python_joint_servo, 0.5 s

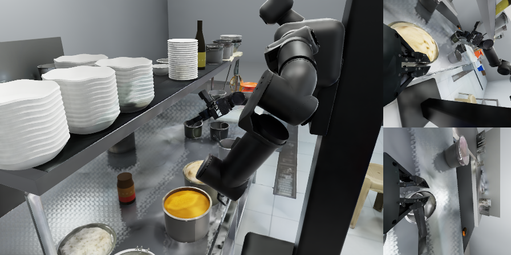R joints 0 -20 17 -103 -36 31 -34, 520 -234 107, 80 -14 -58, -17 -99 0, 27. L joints 25 81 -30 -92 -2 -49 -14, 175 251 128, 13 -81 -57, -93 10 -36, 10. Camera -6 1089 701, 33 -85 -40, -93 -36 0
right.servo_j([0.008, -0.342, 0.298, -1.797, -0.622, 0.539, -0.597])
right.gripper.move(0.027)
left.servo_j([0.443, 1.411, -0.519, -1.599, -0.034, -0.859, -0.251])
left.gripper.move(0.010)

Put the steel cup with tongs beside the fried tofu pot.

right.servo_j([-0.009, -0.334, 0.304, -1.752, -0.609, 0.517, -0.581])
left.servo_j([0.436, 1.395, -0.520, -1.579, -0.032, -0.878, -0.261])
left.gripper.move(0.000)
